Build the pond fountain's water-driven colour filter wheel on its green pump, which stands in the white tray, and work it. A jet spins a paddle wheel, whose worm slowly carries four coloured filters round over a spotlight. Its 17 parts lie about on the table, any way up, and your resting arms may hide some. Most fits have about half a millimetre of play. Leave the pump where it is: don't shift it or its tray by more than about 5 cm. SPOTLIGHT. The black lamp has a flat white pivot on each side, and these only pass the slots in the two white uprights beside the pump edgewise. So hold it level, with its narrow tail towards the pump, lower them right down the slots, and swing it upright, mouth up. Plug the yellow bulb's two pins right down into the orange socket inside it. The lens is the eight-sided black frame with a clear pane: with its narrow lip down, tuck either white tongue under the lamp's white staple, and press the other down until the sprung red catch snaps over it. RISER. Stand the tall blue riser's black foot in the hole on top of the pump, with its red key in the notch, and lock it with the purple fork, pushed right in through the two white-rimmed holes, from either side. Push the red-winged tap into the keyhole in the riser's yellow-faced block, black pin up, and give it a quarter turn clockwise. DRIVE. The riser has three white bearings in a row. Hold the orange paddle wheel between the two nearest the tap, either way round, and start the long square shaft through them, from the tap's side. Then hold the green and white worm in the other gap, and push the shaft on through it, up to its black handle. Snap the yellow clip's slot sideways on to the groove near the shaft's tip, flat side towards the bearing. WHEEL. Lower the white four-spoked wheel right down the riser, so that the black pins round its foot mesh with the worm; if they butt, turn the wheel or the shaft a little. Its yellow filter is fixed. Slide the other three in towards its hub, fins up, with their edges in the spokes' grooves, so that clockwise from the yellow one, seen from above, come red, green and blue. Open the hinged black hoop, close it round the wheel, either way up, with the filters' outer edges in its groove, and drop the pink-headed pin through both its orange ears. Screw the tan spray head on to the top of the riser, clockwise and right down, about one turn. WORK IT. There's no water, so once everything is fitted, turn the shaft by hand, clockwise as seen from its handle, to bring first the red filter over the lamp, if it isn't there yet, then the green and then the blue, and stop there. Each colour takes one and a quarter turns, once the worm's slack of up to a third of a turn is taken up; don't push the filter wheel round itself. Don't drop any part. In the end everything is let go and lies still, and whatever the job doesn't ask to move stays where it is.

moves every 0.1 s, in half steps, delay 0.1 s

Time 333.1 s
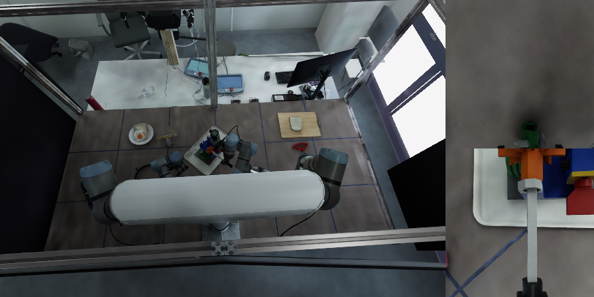C564 R511873400490599491561513578019 L413907406480597516431498428052

L500512500
L498510498
L498510498
L498510498
L498510498
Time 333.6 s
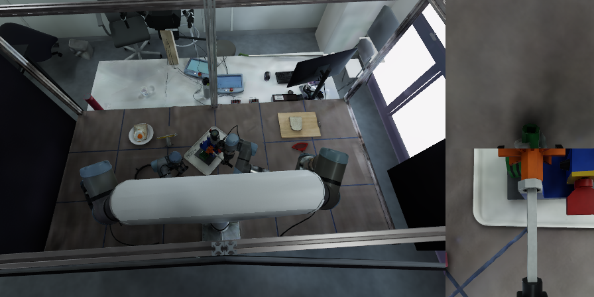C564 R511873400490599491561513578019 L413908407481597516431498428052

L498510500
L498510500
L498512500
L500510500
L500508498
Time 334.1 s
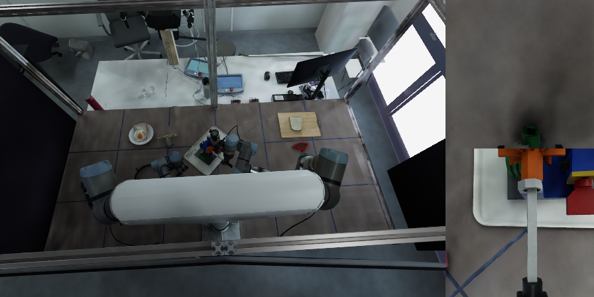C564 R511873400490599491561513578019 L413909407480597516431498428052

L500506498
L500504498
L500504498
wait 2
L500502498500500500460
L500500498500500500460
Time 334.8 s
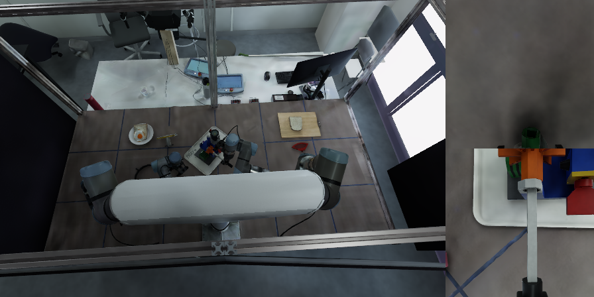C564 R511873400490599491561513578019 L413910407480597516431498428052

L500500500500500500460
hold
L500500500500500500460
L500500500500500500469
L498500500500500500469
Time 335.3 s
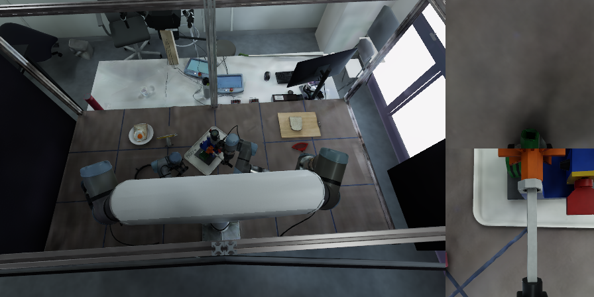C564 R511873400490599491561513578019 L413910407480597516431498428032

L500500500500500500469
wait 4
L500480500
L498462500
L498426500
L498396502
L498410502
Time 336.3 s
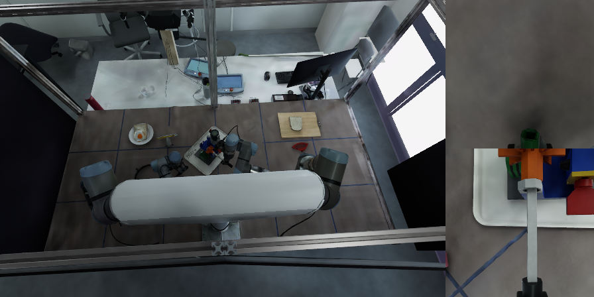C564 R511873400490599491561513578019 L413903407481597516430498428032

L498432502
L498460500
L498478500
L498490500
hold
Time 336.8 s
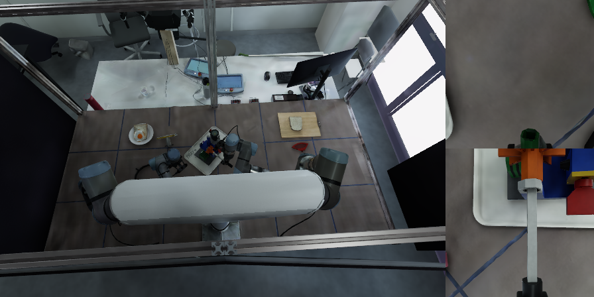C564 R511873400490599491561513578019 L413895407480597516430498428032

L498504500
L500508500
L500508500
L500508500
L500506500
L502504500
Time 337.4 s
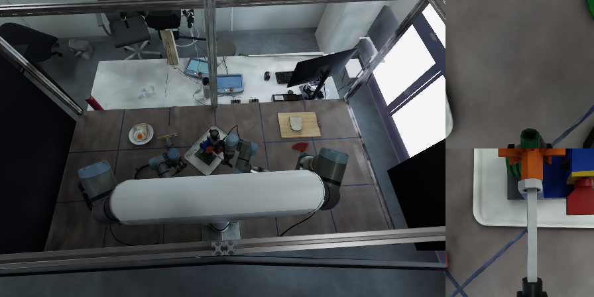C564 R511873400490599491561513578019 L413896407481597516431498428032

hold
hold
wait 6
L512488505506500494490
L523476511515498489490
L545458521525498477490
